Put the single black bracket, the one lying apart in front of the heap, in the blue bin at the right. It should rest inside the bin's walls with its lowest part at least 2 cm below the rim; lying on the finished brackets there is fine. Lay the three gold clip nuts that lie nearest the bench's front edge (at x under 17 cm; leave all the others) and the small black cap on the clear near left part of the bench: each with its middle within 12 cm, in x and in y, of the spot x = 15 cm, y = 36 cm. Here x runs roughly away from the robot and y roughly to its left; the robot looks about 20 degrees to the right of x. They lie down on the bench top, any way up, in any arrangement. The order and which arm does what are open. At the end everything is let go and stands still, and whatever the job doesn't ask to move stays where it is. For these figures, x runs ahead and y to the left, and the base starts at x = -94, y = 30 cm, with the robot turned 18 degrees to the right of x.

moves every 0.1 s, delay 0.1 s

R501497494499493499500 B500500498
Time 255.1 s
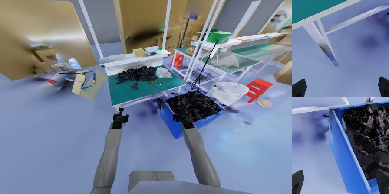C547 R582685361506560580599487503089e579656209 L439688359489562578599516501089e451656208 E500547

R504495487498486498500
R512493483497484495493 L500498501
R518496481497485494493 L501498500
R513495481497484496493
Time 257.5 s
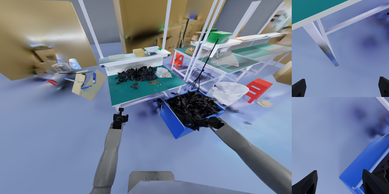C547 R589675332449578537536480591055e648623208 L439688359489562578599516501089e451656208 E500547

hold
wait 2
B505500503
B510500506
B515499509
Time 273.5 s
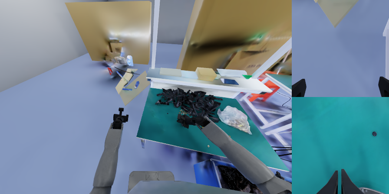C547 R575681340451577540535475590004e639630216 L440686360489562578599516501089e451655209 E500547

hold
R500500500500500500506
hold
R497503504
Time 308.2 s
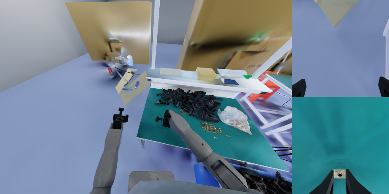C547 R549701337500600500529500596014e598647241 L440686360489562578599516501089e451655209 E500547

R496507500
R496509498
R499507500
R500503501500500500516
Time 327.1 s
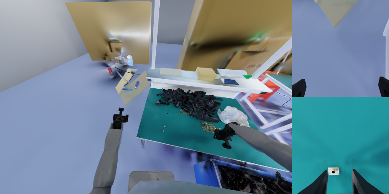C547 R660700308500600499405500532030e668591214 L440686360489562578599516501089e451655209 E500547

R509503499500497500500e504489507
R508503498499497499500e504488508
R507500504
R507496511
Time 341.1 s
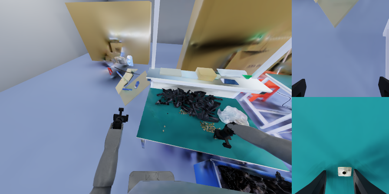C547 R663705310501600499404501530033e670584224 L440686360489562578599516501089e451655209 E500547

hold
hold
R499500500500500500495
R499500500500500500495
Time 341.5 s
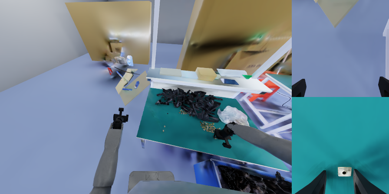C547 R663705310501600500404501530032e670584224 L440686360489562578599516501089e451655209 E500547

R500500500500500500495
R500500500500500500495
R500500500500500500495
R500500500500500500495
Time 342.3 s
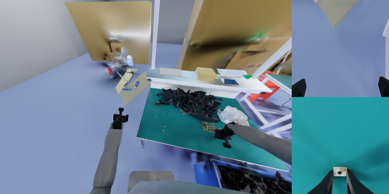C547 R663705310501600500404501530016e670584224 L440686360489562578599516501089e451655209 E500547

R500500500500500500495
R500500500500500500495
R500500500500500500495
R500496500500500500507
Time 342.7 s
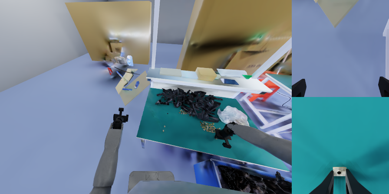C547 R663705310501600500404501530014e670584224 L440686360489562578599516501089e451655209 E500547

R500493500
R500483501
R502475500
R504481501
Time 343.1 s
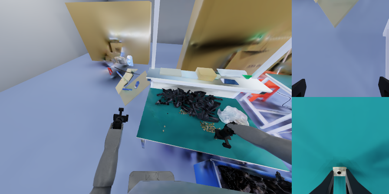C547 R661702309499600499404500529014e670582224 L440686360489562578599516501089e451655209 E500547

R505490502
R503498501
hold
hold
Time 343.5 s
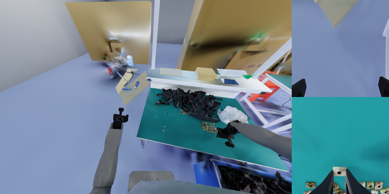C547 R664698310501600500405501530014e672579222 L440686360489562578599516501089e451655209 E500547

hold
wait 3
R490496503500503500500
R480493506500507500500
R468494512501507501500
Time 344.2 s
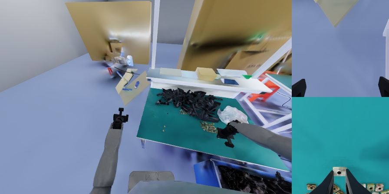C547 R662697309502600498406502533014e671580223 L440686360489562578599516501089e451655209 E500547

R464496516501505501500
R462498515501505501500
R462499514501505501500
R463499514501506501500
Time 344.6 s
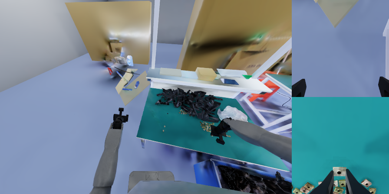C547 R649696314502600499409502541014e670583226 L440686360489562578599516501089e451655209 E500547

R464499515501506501500
R463499515501506501500
R463499515501506501500
R463499515501506501500
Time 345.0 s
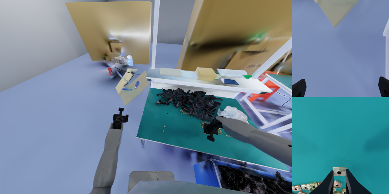C547 R636696319502600499413502550014e666590230 L440686360489562578599516501089e451655209 E500547

R463499514500507501500
R463499514500507501500
R462499515501506501500
R462498515501506501500
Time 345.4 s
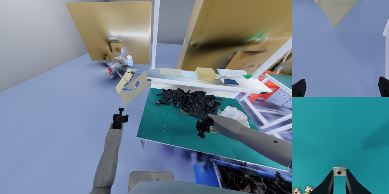C547 R622697324502600498419502558014e662596235 L440686360489562578599516501089e451655209 E500547

R463498514501506501500
R463498515501506501500
R463499514501506501500
R462499514501507501500
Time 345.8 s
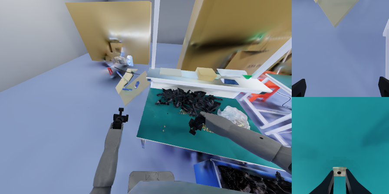C547 R609696329502600499424502565014e656603240 L440686360489562578599516501089e451655209 E500547

R463499514500507501500
R463499514500506501500
R464498515501506501500
R463498515501507501500
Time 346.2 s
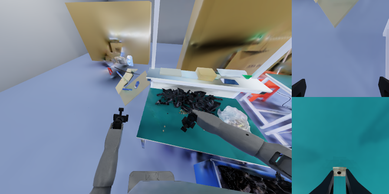C547 R595697333501600499430502572014e649610246 L440686360489562578599516501089e451655209 E500547

R465499514501507501500
R464499514500506501500
R464499514500506500500
R464499515501507500500
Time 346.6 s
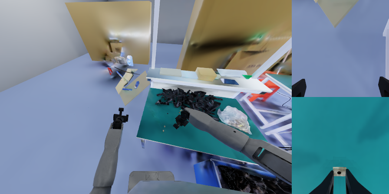C547 R581697338501600499438501578014e641616252 L440686360489562578599516501089e451655209 E500547

R463498514501507501500
R464499512500506501500
R465499513500506500500
R465500514501506500500
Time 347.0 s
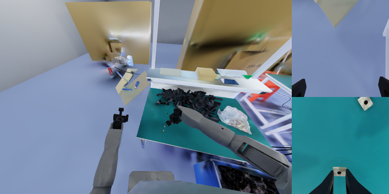C547 R568696343500600499446501584014e631621258 L440686360489562578599516501089e451655209 E500547

R468501513501505500500
R477502508500504500500
R484507505500503500500
R488509505500503500500
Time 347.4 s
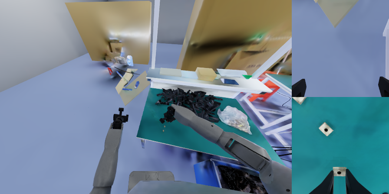C547 R556697347500600500451500587014e622624263 L440686360489562578599516501089e451655209 E500547

R491510504
R491508504500502500500
R492506504
R494506503
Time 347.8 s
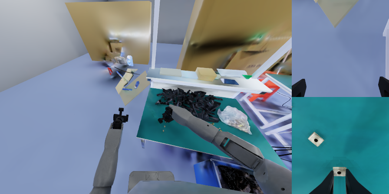C547 R553700348500600499454501589014e618626265 L440686360489562578599516501089e451655209 E500547

R498507502
R500508502
R500508501
R499506500
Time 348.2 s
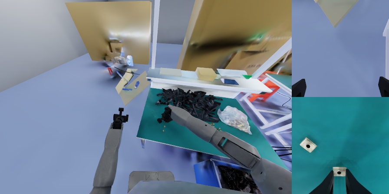C547 R552703350500600499455501589014e616627265 L440686360489562578599516501089e451655209 E500547

R499503500501501500516
R500502500501501500516
R500502499500500500510
hold
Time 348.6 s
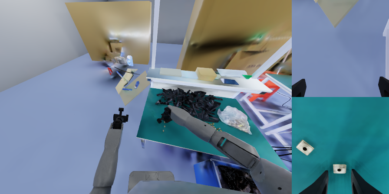C547 R552704350500600500455500589029e615627265 L440686360489562578599516501089e451655209 E500547

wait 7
R502493503500507500500
R503486506500513500500
R508485514500516500500
R511487520501516500500
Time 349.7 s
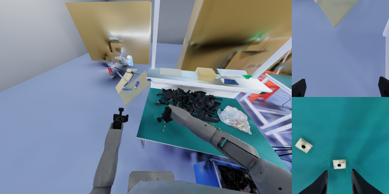C547 R553702351501600500466500594029e615627265 L440686360489562578599516501089e451655209 E500547

R515491526501514500500
R516494528500513500500
R516496529500513500500
R515496529500513500500
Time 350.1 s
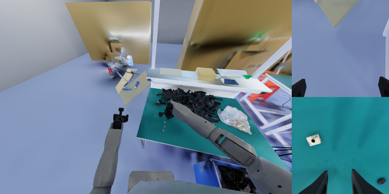C547 R559700360501600500485500599029e613626268 L440686360489562578599516501089e451655209 E500547

R513496527500511501500
R511497524501509501500
R509497520501507500500
R506498515500508500505
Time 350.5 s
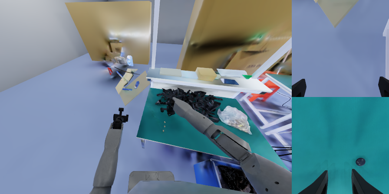C547 R565700369501600500500500600029e609625272 L440686360489562578599516501089e451655209 E500547

R504498513500509500505
R503498512500508501500
R503498510500507501500
R502497507501504500500
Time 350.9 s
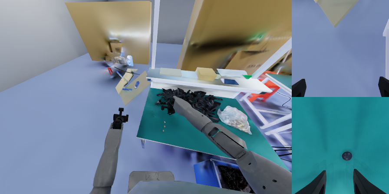C547 R567700374501600500511500599033e606624275 L440686360489562578599516501089e451655209 E500547

R501500504
R500503502
R499505501
R500504501
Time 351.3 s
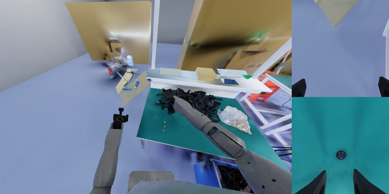C547 R568701375501600501513499599033e605624275 L440686360489562578599516501089e451655209 E500547

hold
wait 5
R497499501
R494500501
R493500501
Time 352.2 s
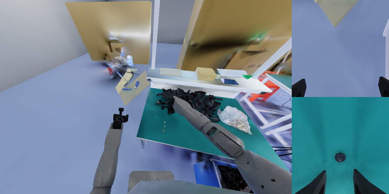C547 R567702375501600501513499599033e604625276 L440686360489562578599516501089e451655209 E500547

R492501501499500500500
R492501501
R494499502
R495499502
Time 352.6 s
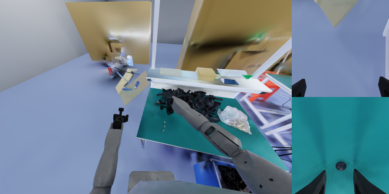C547 R565703375501600500514500599033e601625276 L440686360489562578599516501089e451655209 E500547

R497501501
R499503500
R499503500
R499503500
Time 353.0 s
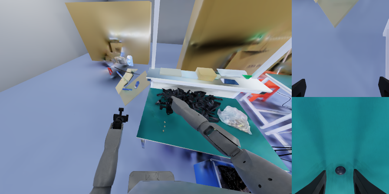C547 R564703376500600500514500599033e600625277 L440686360489562578599516501089e451655209 E500547

R499503500
R500503500
R500504500
R500504500
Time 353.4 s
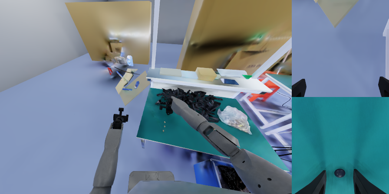C547 R564704376501600500514500599033e600625277 L440686360489562578599516501089e451655209 E500547

R499503500
R500500500
hold
hold
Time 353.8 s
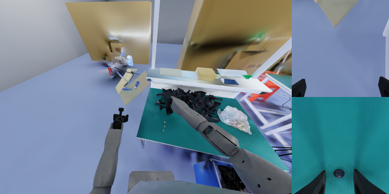C547 R564705376501600500514500599034e599625277 L440686360489562578599516501089e451655209 E500547

hold
R500501500500500500495
R500501499499500500495
R500500499500500500495
R500500500500500500495
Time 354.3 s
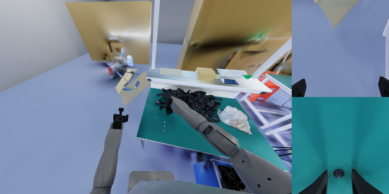C547 R564705376501600500514500599029e599625277 L440686360489562578599516501089e451655209 E500547

R500501500500500500495
R500500500500500500495
R501500500500500500495
R501500501500500500495
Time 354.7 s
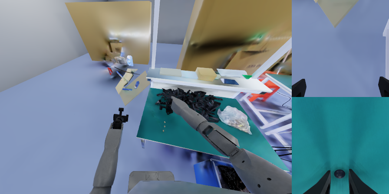C547 R564705376500600500514500599021e599625277 L440686360489562578599516501089e451655209 E500547

R500500501500500500495
R501500501500500500495
R500500501501500500495
R500500501501500500495
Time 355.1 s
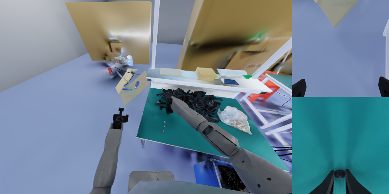C547 R564705376500600499514501599014e599625277 L440686360489562578599516501089e451655209 E500547

R500500500500500500495
R500500499499500500495
R500500499499500500495
R500500499500500500507
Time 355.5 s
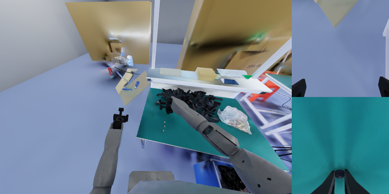C547 R564705376500600500514500599012e599625277 L440686360489562578599516501089e451655209 E500547

R500496499
R500493499
R499484499
R501475501
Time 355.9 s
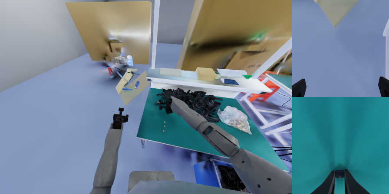C547 R562704376500600500513500599012e600625277 L440686360489562578599516501089e451655209 E500547

R503481503
R503490503
R501495502
R500497501
